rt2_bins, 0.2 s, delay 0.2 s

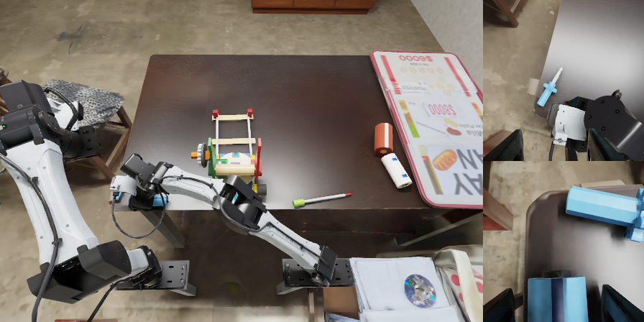R 233 342 25, -4 61 -79, 100 1 -5, 59. L 258 367 310, 46 12 -88, 27 -96 0, 44. Camera -98 -2 843, 51 -2 -86, -2 -100 2

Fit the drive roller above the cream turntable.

0 128 128 128 128 128 128 204 128 128 128 128 128 128 140
